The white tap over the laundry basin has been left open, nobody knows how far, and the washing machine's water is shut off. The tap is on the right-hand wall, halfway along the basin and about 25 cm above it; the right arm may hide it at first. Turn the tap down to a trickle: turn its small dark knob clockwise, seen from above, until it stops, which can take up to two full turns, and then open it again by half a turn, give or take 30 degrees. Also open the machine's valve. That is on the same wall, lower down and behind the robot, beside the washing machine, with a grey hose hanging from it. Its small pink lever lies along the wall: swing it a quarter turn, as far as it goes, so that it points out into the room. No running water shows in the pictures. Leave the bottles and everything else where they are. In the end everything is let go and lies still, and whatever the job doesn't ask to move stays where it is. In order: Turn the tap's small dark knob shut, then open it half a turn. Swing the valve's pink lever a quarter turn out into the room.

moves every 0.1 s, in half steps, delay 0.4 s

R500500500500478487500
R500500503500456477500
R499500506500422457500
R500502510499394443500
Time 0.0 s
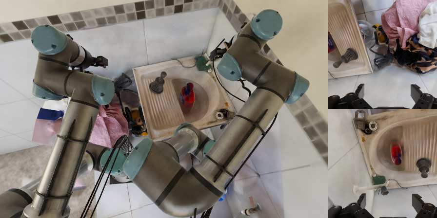C563 R566645387498588548400502491087 L422647376497587549400500493088

R499502516496374432500
R500502520497360427500
R501504524494354426500
R501506527493350425500
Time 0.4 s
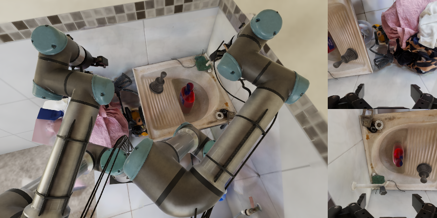C563 R566646387497588547405513470087 L422647376497587549400500493088

R499508531492346426493
R499510536490346427493
R499512538488344431491
R500514540488342434490
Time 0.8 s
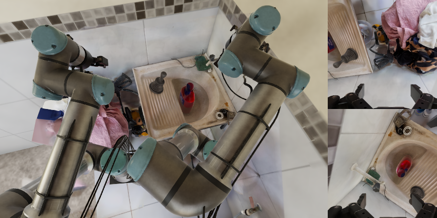C563 R566646390498590544445536424087 L422647376497587549400500493088

R500518543487342437495
R498520544485340441495
R498522544485338444495
R498524547483338445495
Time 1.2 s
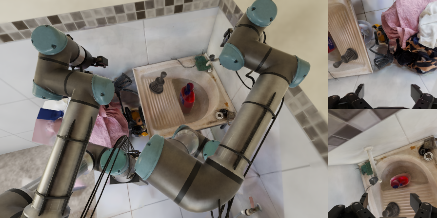C563 R565648394498592539514538409081 L422647376497587549400500493088

R498528547484336449494
R499530548484336452494
R499532548482336456494
R499532548483334460494
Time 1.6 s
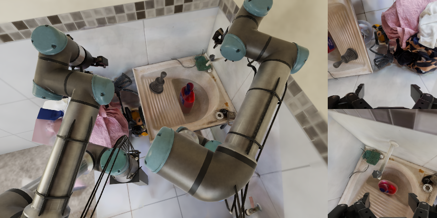C563 R565650399498595531576522438076 L422647376497587549400500493088

R498532547482334463494
R498532547483332468495
R498534547483332470495
R498534544483332475495
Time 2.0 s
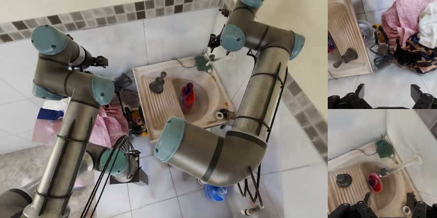C563 R565654404499597523600501501070 L422647376497587549400500493088

R498534544485332476500
R499532541485330481500
R499532538485330484495
R499530536486330485500
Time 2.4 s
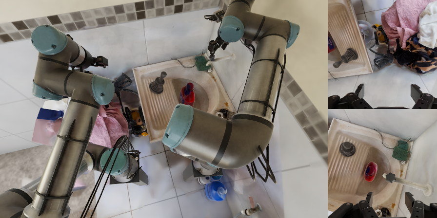C563 R565658410499599514575491565065 L422647376497587549400500493088

R500528533487330490495
R497524530488330491490
R499522526490330493500
R500518523491330494500
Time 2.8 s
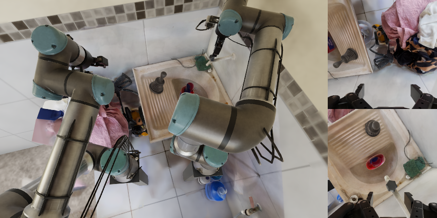C563 R565662415499600507513493599063 L422647376497587549400500493088

R499514518495346496500
R500510513496362498500
R499506508497402500500
R499504506497436500500
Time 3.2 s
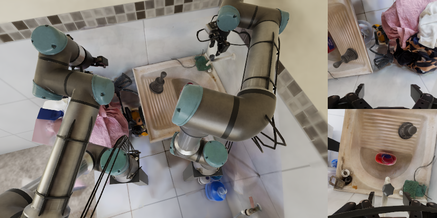C563 R565665418500600502445498583053 L422647376497587549400500493088

R500502503500466500500
R500500503500484500500
R500500503500492500500
hold
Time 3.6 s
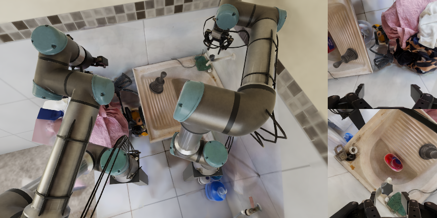C563 R565666419500600500410500544052 L422647376497587549400500493088

hold
hold
hold
hold
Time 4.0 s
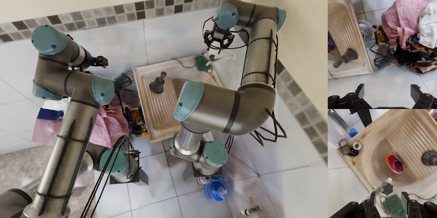C563 R565666420500600500407500538052 L422647376497587549400500493088

hold
R500516493
R499534488500504500500
R499554486
R499564488
R500560490500502500492
R500554493500502500492
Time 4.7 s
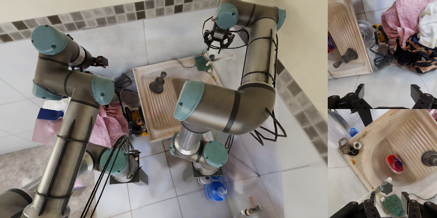C563 R564668420500600500407500538052 L422647376497587549400500493088

R501540494500500500491
R500528497
R500518497500500500460
R500510497500500500460
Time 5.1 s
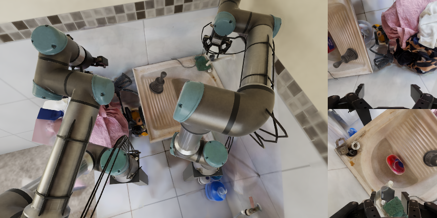C563 R564675419500600500408500539052 L422647376497587549400500493088

R500506497500500500460
hold
R499502498500500500470
R499502498500500500470
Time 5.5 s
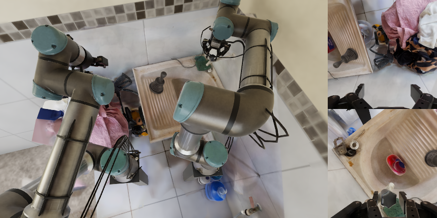C563 R564678418500600500408500539044 L422647376497587549400500493088

R499502498500500500470
hold
hold
hold
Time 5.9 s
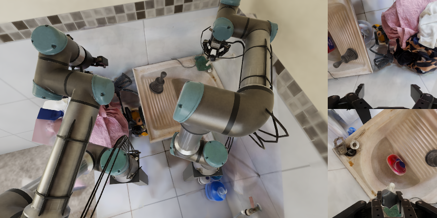C563 R565678418500600500408500539031 L422647376497587549400500493088

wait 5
R500500500500516500490
R500500500500532500490
R501500502500572500490
R501500502500606500490
R501500502500634500490
R501500502498650501490
R503500500501660502490
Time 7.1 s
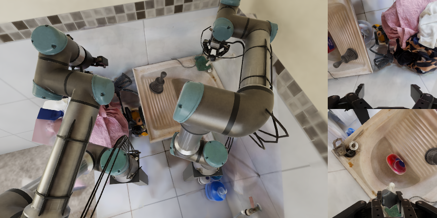C563 R565678418500600500411500547031 L422647376497587549400500493088

R503500500501664502490
R503500500501666502490
R502500499501666502490
R500500500500666500490
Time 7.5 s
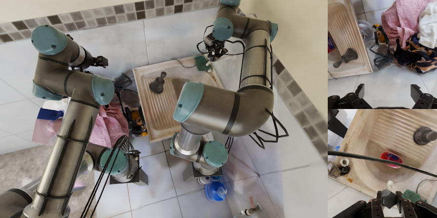C563 R565678419500600500458501591031 L422647376497587549400500493088

R500500500500666500490
R500500500500666500490
R500500500500666500490
R500500500500666500490
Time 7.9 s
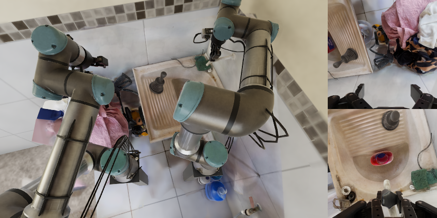C563 R565678418500600500517500599031 L422647376497587549400500493088

R500500500502666499490
R500500500502668499490
R500500500502668499490
R500500500502668499490
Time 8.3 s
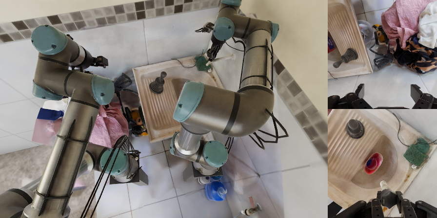C563 R565678418500600499577500564031 L422647376497587549400500493088

R498500501502668499490
R498500501502666499490
R498500501502666499490
R498500501502666499490
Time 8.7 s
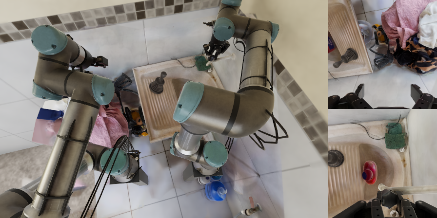C563 R565678418500600499600500499031 L422647376497587549400500493088

R498500501502666499490
R498500501502666499490
R498500501502666499490
R498500501502668499490
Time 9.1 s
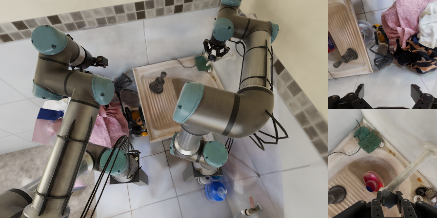C563 R565678418500600499576499435031 L422647376497587549400500493088

R500500503502668499490
R500500503500668500490
R500500503500668500490
R500500503500666500490
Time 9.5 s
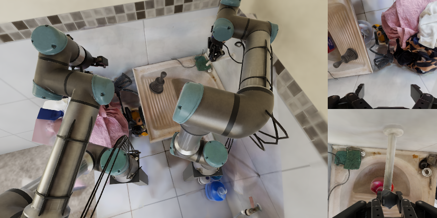C563 R564678418500600499516499401031 L422647376497587549400500493088

R500500503500666500490
R500500503500666500490
R500500503500666500490
R501500504500666500490
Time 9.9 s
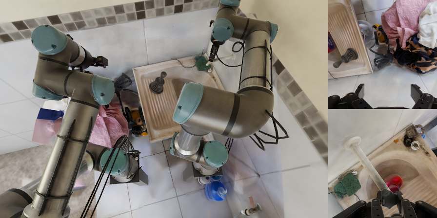C563 R564678418500600499441500419031 L422647376497587549400500493088

R502500503500666500490
R501500502500626500490
R501500502500588500490
R500500500500550500490
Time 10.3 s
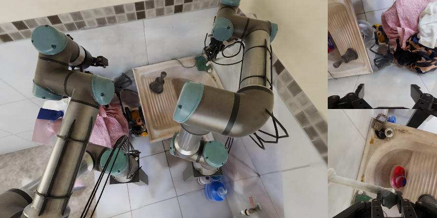C563 R564678418500600499405500468031 L422647376497587549400500493088

R500500500500526500490
R500500500500512500490
hold
hold
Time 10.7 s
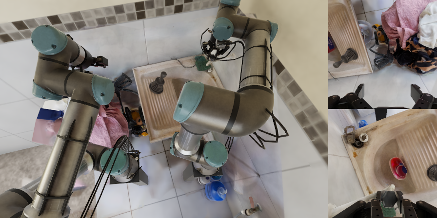C563 R564678419500600500401500517033 L422647376497587549400500493088

hold
hold
hold
R499500498500482500490
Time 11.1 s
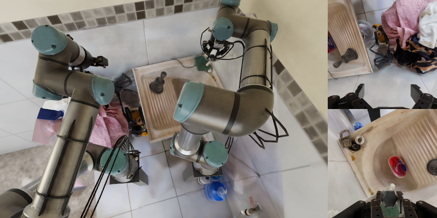C563 R564678419500600500403500523033 L422647376497587549400500493088

R499500498500466500490
R500500497500428500490
R500500497500394500490
R499500496500368500490
R499500496500352500490
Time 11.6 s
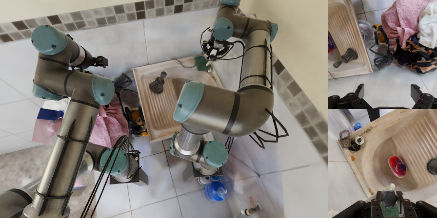C563 R564678419500600500402500521033 L422647376497587549400500493088

R499500496500344500490
R502500496500340500490
R502500496500338500490
R502500496500338500490
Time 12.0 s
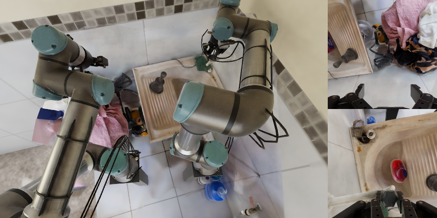C563 R564678418500600500403500478033 L422647376497587549400500493088

R503500498500338500490
R503500498502338499490
R505500496502338499490
R504500499502338499490
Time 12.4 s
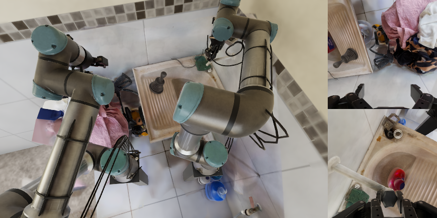C563 R564678418500600500437499422033 L422647376497587549400500493088

R504500499502338499490
R506500501500338500490
R506500501500338500490
R506500501500338500490
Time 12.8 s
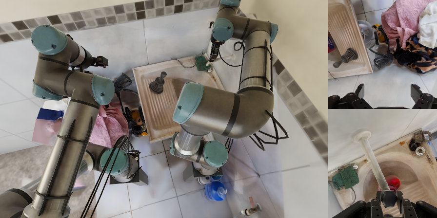C563 R564678417500600500499500400033 L422647376497587549400500493088

R504500502500338500490
R505500504500338500490
R504500502500376500490
R502500503500414500490
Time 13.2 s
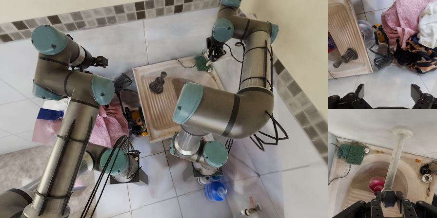C563 R565678417500600500561500421033 L422647376497587549400500493088

R502500503500450500490
R502500503500474500490
R502500503502486499490
R501500502502492499490
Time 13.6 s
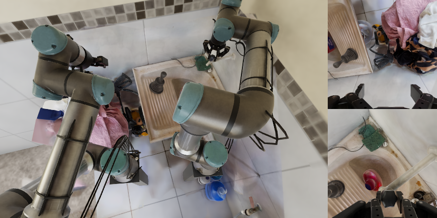C563 R565678417500600499595500468033 L422647376497587549400500493088

hold
hold
R502500503502496499520
R501500502500496500520
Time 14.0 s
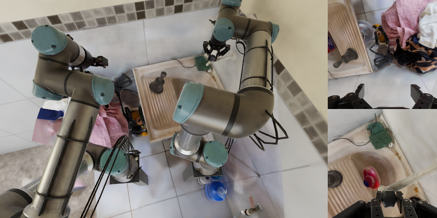C563 R565678417500600499597500478033 L422647376497587549400500493088

R501500502500496500520
R501500502500496500520
R501500502500498500515
hold
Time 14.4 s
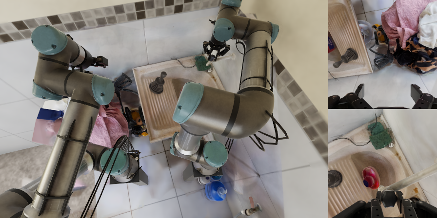C563 R565678417500600500598500478033 L422647376497587549400500493088

hold
hold
hold
hold
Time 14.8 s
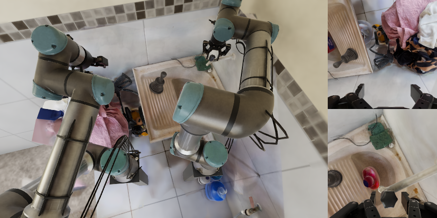C563 R565678418500600500598500479053 L422647376497587549400500493088

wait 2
R500472500
R500444500
R507430457500518500500
R516424415500538500500
R525444361503562500500
R531466323503582500500
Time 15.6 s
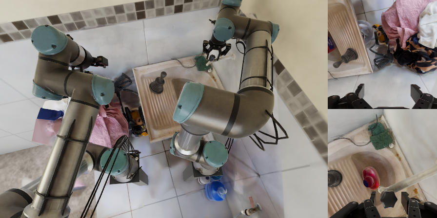C563 R565676418500600500598500479052 L422647376497587549400500493088

R536494297503598500500
R540512281502606499500
R543526279503614498500
R547534281504616495500
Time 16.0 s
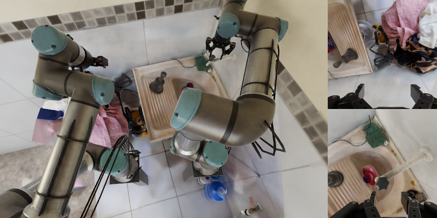C563 R568668407500600500593500463052 L422647376497587549400500493088

R552542287502620493488
R555546295503620490488
R557550304500620487488
R559550310499620486490
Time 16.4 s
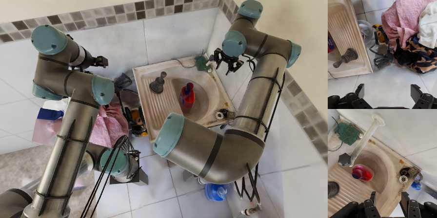C563 R573669381501600501567500426052 L422647376497587549400500493088

R559552320496620485500
R558552325496620485500
R554552333494620485500
R551552339494620485500
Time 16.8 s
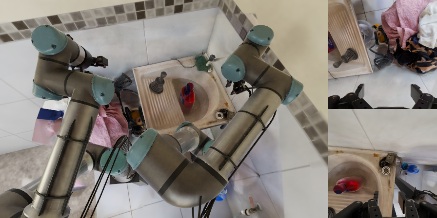C563 R581674356506600500523499403040 L422647376497587549400500493088

R546554345492622483500
R542554350492622486500
R540556357492622486500
R536558362492622489500
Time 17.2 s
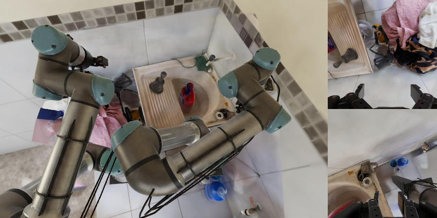C563 R588680335511599494473497404040 L422647376497587549400500493088

R534562366494620489500
R535564371496620491500
R533568375497620492500
R533570375500622493500
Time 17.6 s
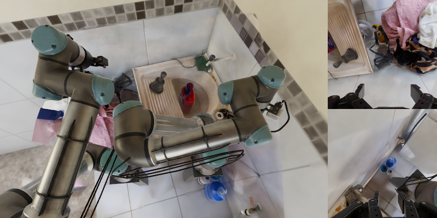C563 R594687318511598485429497430040 L422647376497587549400500493088

R533576377502622493500
R533580377505622494500
R531586379509622496500
R531592379512620496500
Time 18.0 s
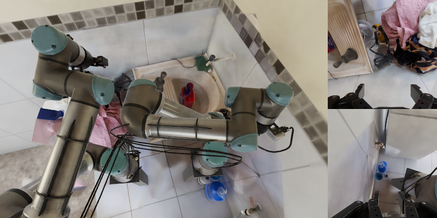C563 R598694302506598479404500473040 L422647376497587549400500493088

R531600381518620497500
R530606384522620496500
R531614391528618497500
R531622399532618496500
